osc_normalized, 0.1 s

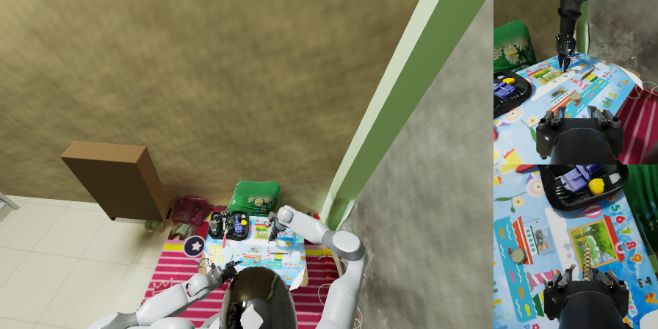R 573 -97 30, 5 19 -98, 96 -29 -1, 34. L 385 44 65, 56 -63 -54, -75 -67 0, 43. Camera -43 26 1274, 70 4 -71, 9 -100 3

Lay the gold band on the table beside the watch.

[0.009, -0.012, -0.006, 0.004, 0.007, -0.029, 0.30, 0.000, 0.000, 0.000, 0.000, 0.000, 0.000, 0.11]
